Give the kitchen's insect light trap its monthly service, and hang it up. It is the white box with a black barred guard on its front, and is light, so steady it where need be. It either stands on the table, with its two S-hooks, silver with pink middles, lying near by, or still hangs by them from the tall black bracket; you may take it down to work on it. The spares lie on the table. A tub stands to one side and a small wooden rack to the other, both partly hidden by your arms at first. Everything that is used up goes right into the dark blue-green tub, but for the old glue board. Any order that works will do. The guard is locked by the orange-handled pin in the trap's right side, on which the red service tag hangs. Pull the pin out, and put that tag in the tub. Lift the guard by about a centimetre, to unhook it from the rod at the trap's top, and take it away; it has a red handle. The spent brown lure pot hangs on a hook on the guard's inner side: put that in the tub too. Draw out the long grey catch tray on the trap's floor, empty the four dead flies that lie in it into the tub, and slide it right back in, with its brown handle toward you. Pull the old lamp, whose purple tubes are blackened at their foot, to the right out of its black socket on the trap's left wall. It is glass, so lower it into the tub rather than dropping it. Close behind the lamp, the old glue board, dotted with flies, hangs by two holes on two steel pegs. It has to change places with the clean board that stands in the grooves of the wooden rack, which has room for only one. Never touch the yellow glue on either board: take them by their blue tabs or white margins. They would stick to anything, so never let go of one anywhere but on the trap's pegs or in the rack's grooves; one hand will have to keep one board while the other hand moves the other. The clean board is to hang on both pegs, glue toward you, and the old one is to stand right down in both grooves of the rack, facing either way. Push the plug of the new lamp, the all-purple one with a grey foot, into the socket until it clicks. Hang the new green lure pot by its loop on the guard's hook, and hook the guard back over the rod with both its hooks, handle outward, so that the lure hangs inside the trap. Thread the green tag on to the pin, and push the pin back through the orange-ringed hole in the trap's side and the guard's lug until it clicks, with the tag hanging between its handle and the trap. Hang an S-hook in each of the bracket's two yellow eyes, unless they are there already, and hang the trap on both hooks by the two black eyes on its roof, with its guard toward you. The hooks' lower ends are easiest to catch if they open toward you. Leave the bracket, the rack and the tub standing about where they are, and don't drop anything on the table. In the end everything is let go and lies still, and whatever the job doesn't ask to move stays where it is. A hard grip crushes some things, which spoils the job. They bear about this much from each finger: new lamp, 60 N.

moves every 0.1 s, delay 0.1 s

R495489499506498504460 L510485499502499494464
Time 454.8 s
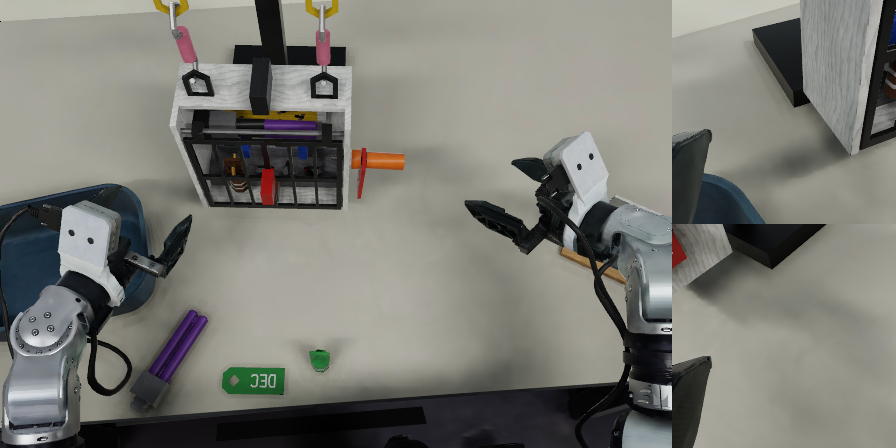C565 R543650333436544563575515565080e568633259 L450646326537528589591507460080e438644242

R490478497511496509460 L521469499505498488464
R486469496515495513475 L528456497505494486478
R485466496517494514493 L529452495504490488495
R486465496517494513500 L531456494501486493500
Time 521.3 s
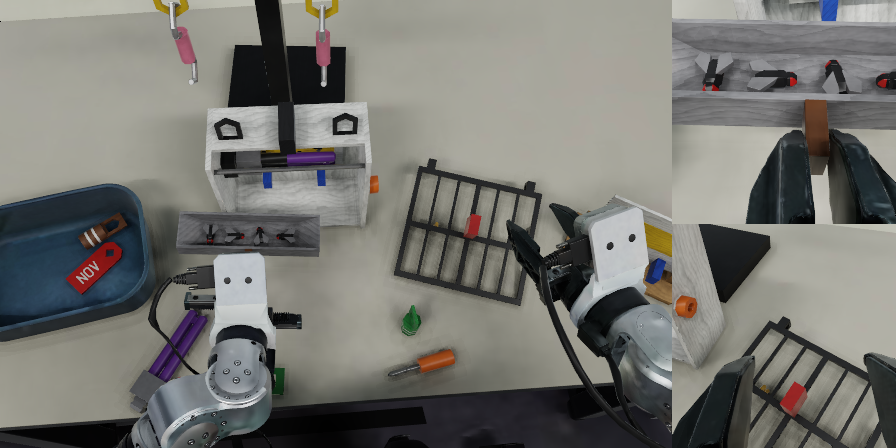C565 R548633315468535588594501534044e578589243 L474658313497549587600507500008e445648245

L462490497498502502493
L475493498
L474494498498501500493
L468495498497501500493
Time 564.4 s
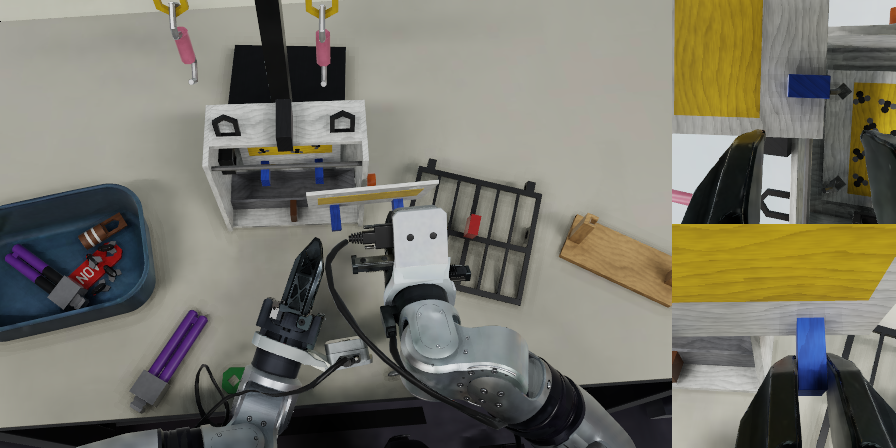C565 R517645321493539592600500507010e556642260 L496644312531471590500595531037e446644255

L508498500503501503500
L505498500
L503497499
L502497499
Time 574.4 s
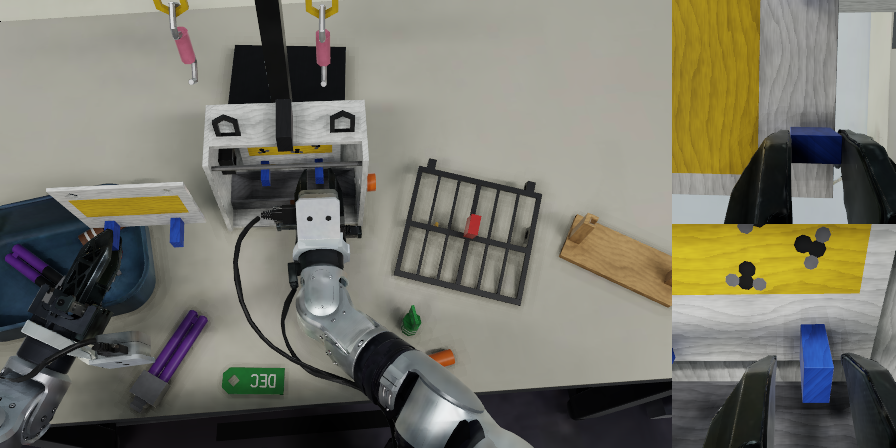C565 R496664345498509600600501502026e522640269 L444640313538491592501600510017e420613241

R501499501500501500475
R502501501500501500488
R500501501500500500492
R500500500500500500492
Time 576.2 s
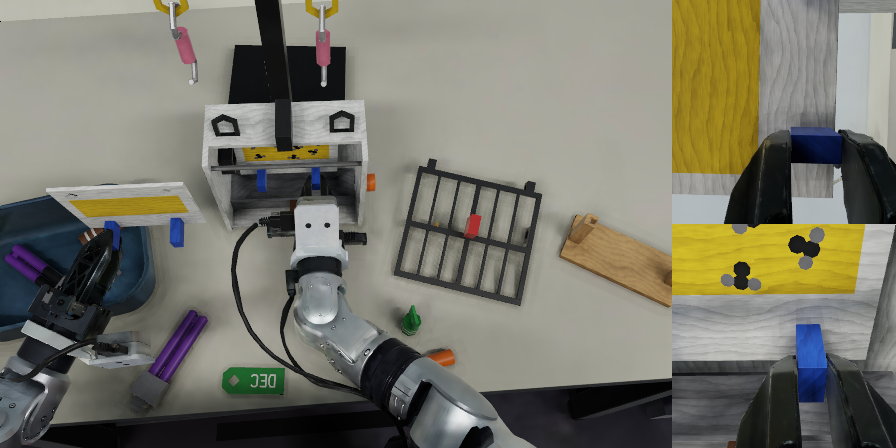C565 R495663342498510599600502502010e526642267 L444640313538491592501600510018e420613241

R501494489
R500495493
R500496494
R502498494
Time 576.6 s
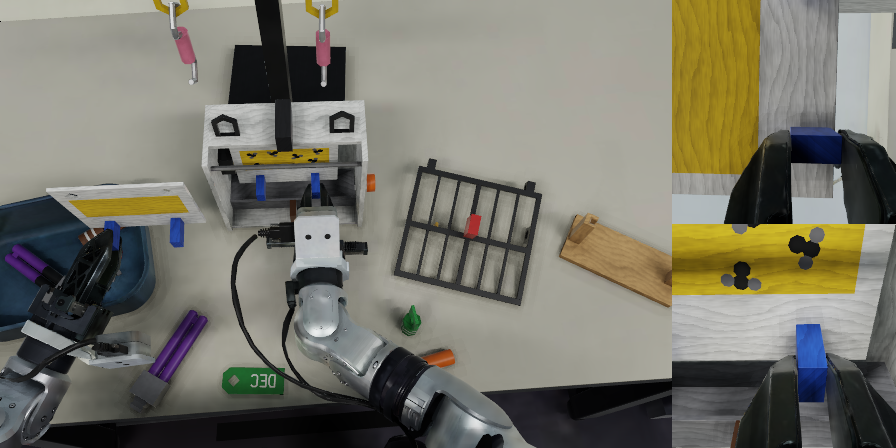C565 R495662339498510599600502502010e530644265 L444640313538491592501600510018e420613241

R502498494
R502497494
R502497493
R502498493
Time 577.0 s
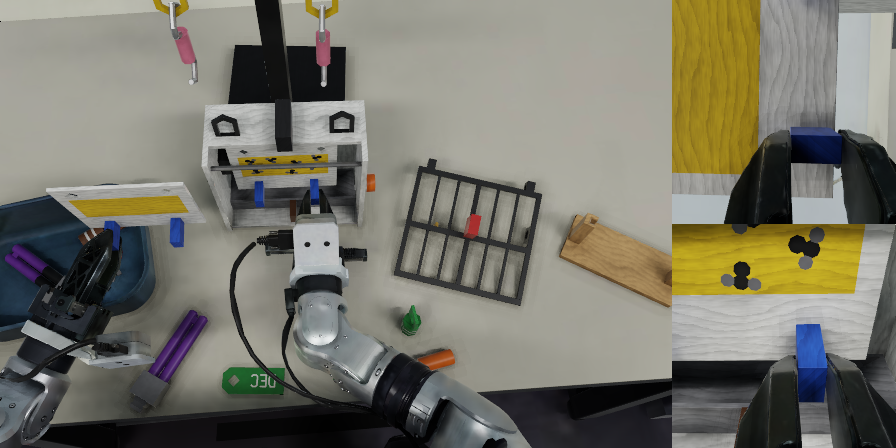C565 R495662337497510599600502503010e531645264 L444640313538491592501600510018e420613241

R503498496
R503498499
R504499500
R504499500
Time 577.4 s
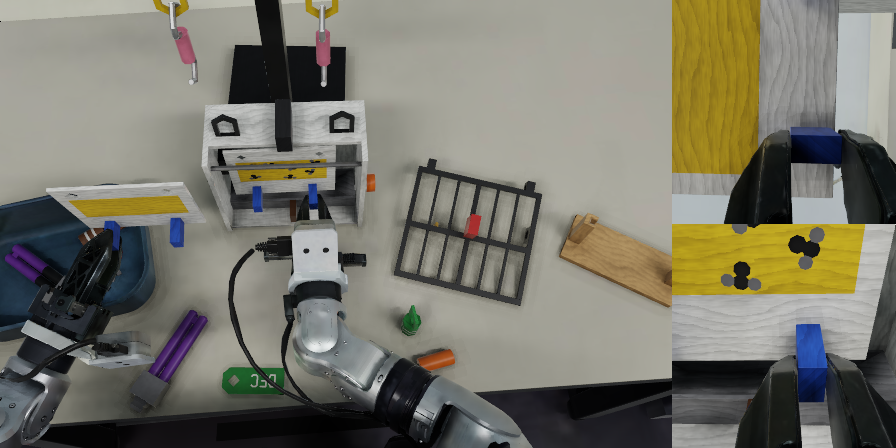C565 R494661335496510599600502504010e532645264 L444640313538491592501600510018e420613241

R504499500
R504499501
R503500501
R502500501
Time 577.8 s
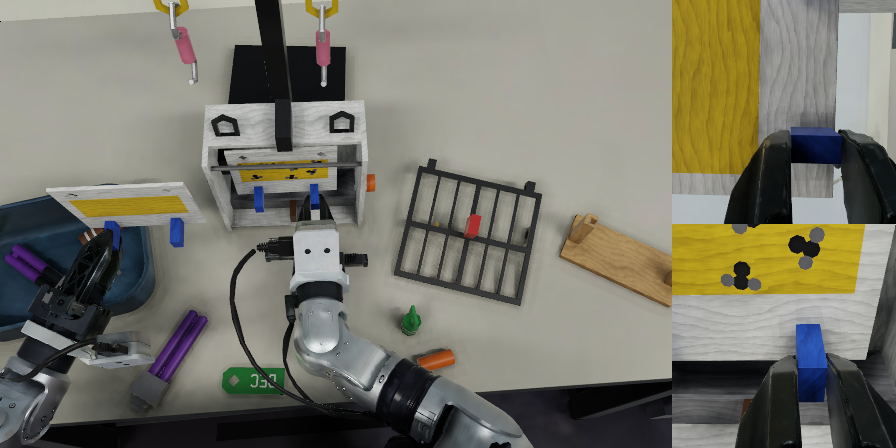C565 R495661335497509599600501503010e532645264 L444640313538491592501600510018e420613241

hold
hold
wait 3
R500507499
R499514499
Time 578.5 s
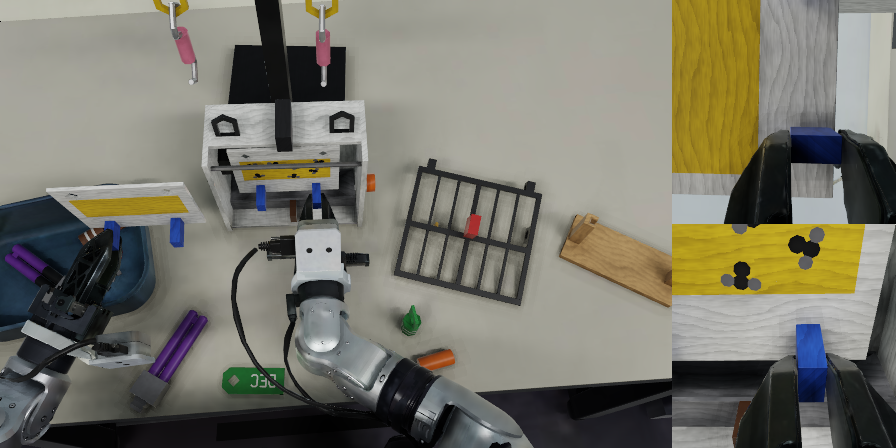C565 R496662335498509600600501502010e532645263 L444640313538491592501600510018e420613241

R500516493
R495512487
R494505477
R492501470
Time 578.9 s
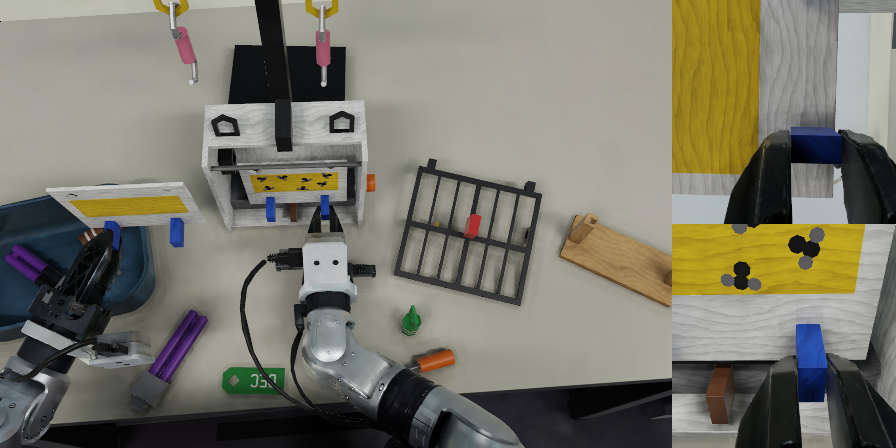C565 R498667333500510600600500500010e532646261 L444640313538491592501600510018e420613241

R498489467498499501492
R507482468495501500492
R507480472494501500492
R512479478492502501492
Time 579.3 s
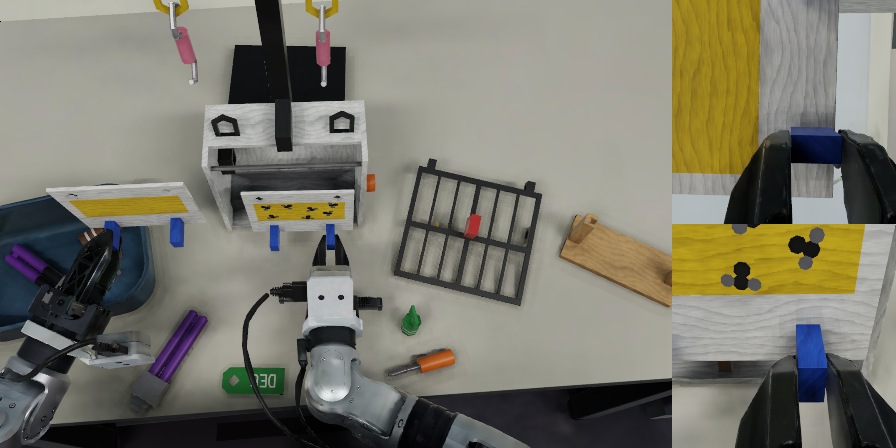C565 R500664322501513599600500499010e539649256 L444640313538491592501600510018e420613241

R519478483491502501492
R527476485489504501492e520499491
R516484490492502502492e509501490
R521485494494503501492 L513502500496500501490
